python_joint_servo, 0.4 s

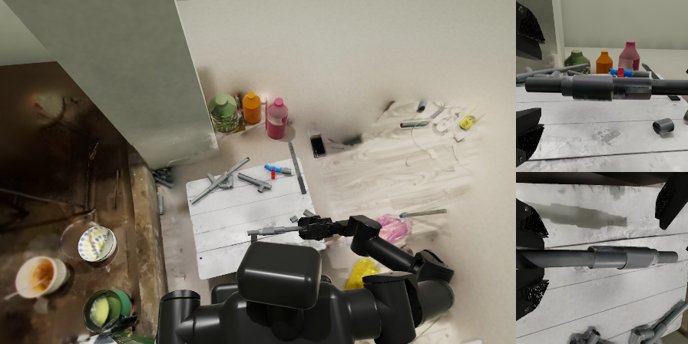R joints -10 -50 53 -92 7 3 29, 315 -150 140, 20 57 -80, 97 0 24, 20. L joints 5 20 -73 -89 -40 59 31, 277 55 155, 90 -7 -44, -44 -2 -90, 54. Camera 57 43 1509, 37 -2 -93, -9 -100 -1
right.servo_j([-0.173, -0.878, 0.923, -1.608, 0.126, 0.052, 0.509])
right.gripper.move(0.020)
left.servo_j([0.081, 0.357, -1.277, -1.560, -0.699, 1.031, 0.537])
left.gripper.move(0.054)

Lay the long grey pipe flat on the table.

right.servo_j([-0.258, -0.705, 0.967, -1.641, 0.122, 0.291, 0.645])
right.gripper.move(0.000)
left.servo_j([-0.028, 0.812, -1.290, -1.877, -0.568, 0.595, 0.296])
left.gripper.move(0.048)
